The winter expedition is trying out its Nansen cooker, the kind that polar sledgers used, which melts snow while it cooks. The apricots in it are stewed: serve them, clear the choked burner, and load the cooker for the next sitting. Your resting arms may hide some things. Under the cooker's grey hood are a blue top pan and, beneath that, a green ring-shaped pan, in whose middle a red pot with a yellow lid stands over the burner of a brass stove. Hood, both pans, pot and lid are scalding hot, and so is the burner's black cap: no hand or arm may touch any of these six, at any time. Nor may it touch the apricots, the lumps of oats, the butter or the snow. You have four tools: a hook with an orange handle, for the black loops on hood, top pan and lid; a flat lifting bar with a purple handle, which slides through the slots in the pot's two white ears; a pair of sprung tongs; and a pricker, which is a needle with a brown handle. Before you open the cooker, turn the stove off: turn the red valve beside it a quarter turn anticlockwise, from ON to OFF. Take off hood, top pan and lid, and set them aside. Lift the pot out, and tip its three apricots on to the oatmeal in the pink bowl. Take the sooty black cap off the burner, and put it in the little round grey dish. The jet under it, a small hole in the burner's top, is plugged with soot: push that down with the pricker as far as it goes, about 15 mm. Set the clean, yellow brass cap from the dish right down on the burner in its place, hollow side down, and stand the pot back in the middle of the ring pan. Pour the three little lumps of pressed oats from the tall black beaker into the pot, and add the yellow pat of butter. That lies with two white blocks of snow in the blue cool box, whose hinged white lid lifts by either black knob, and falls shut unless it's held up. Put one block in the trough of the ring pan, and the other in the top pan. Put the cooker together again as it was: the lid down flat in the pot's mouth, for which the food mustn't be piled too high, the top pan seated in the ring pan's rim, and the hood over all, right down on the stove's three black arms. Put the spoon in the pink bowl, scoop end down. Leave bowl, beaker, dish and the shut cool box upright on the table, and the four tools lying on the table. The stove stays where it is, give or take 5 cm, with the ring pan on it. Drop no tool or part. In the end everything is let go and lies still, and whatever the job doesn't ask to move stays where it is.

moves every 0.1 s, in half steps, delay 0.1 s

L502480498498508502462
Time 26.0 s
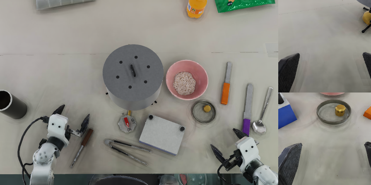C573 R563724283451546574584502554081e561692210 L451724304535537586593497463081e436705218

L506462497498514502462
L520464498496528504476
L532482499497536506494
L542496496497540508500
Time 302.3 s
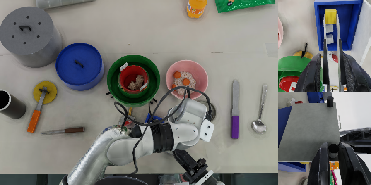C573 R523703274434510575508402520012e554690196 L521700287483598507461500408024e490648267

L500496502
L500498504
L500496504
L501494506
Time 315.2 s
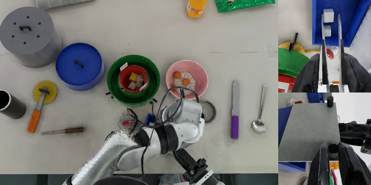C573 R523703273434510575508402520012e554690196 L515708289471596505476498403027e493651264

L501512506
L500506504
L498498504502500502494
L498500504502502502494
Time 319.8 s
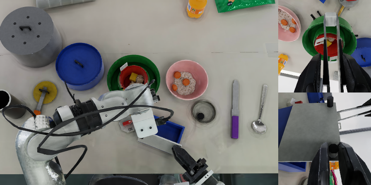C573 R523703273434510575508402520012e554690196 L498682302502595532403509477024e457629268

L486490503510552501500
L484492504508552501500
L484496504508554503500
L485496508508552503500
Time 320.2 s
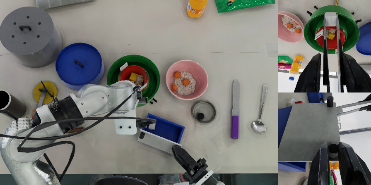C573 R523703273434510575508402520012e554690196 L493680305511592537401509506024e450630267

L485498510508552503500
L485500512506552503500
L487500511505548506500
L495500507504536504500
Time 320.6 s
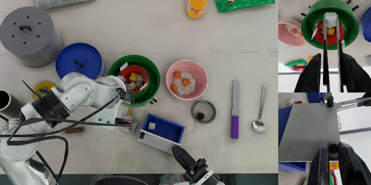C573 R523703273434510575508402520012e554690196 L488680308519591537406506534024e446633268

L500500504502530504500
L504502504500530502500
L505502506498530502500
L506502503498526502500
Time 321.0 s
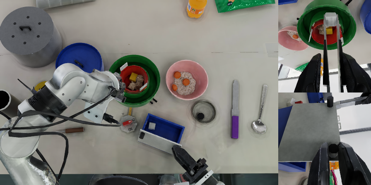C573 R523703273434510575508402520012e554690196 L485681310522591535413502549024e446635270

L508502503498524504500
L511502505498526504500
L513502505498524504500
L510498501498516502500
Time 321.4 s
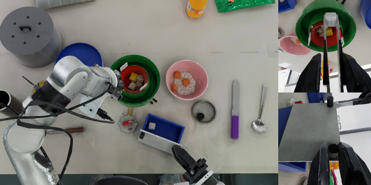C573 R523703273434510575508402520012e554690196 L484682312522592532420499560024e448637272

L512498497498510498500
L513498493498506496500
L515500492498506496500
L517498492498506496500
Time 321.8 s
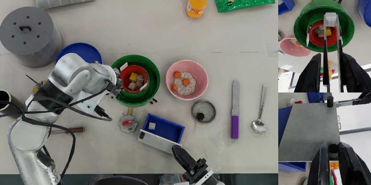C573 R523703273434510575508402520012e554690196 L484682313522593531422498562024e449638273

L517498492498506496500
L511500493
L506500495
L506502495
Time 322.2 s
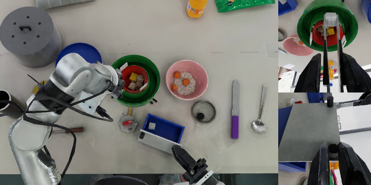C573 R523703273434510575508402520012e554690196 L485682313524593530423499564024e449638273

L504500498
hold
hold
hold
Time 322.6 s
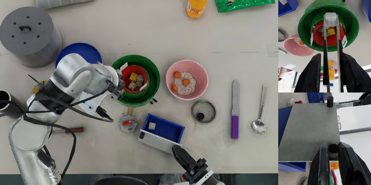C573 R523703273434510575508402520012e554690196 L485682312524593530423499564024e449639273

L504518500
L504536500
L504530500
L500526502
L500524502
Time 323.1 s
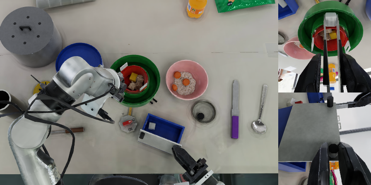C573 R523703273434510575508402520012e554690196 L486687312524593529424500565024e448641274

L498528500
L498522502
L498518502
L498512502
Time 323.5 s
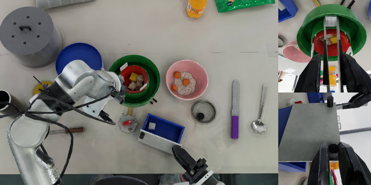C573 R523703273434510575508402520012e554690196 L486692312525593528424501565024e447643275

L496510504
L496514504
L496516504
L494512505e496498496
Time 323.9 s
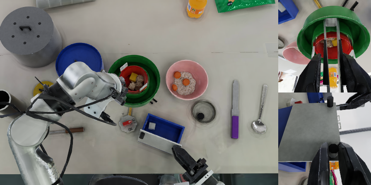C573 R523703273434510575508402520012e554690196 L487694312525593528424501565024e446644275

L494506505e498494496
L496502504
L496498502502500500504
L498496502
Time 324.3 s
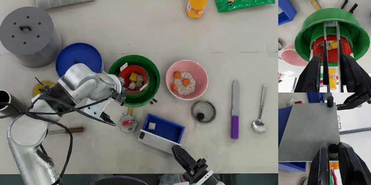C573 R523703273434510575508402520012e554690196 L486696312525593528424501564024e446644275

L498496504
L500496504
hold
hold
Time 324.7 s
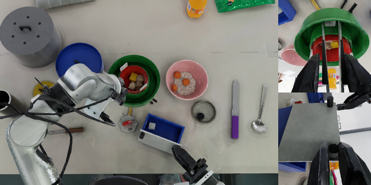C573 R523703273434510575508402520012e554690196 L486695312525593529424500565027e446643275

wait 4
L500470500
L498440498
L497428494502492498500
L499434488503484494500
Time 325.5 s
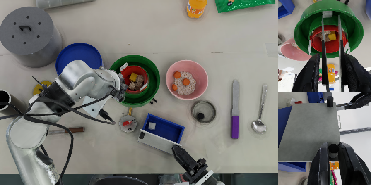C573 R523703273434510575508402520012e554690196 L486688313524592532423498564027e447640273

L504460483505472489500
L506482481504462485500
L516498476500458484500
L520502476498458484500
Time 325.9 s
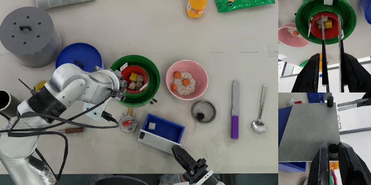C573 R523703273434510575508402520012e554690196 L486679312523588541413499550027e445635269

L524504475495456487500
L522504478493454487500
L524506477488454485500
L524508477486454485500
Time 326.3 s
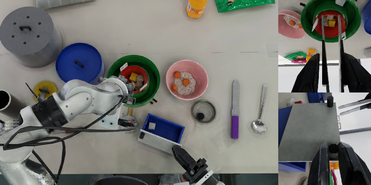C573 R523703273434510575508402520012e554690196 L490679308518586547404506526027e444633267

L524510479485454488500
L524510479485454490500
L522512482485454490500
L522514482483454490500
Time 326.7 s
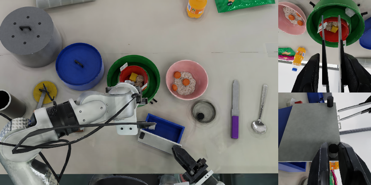C573 R523703273434510575508402520012e554690196 L495679305512588545401513499027e448631268

L520514484483454492500
L520514484483454492500
L519514488483452494500
L519514488483452494500
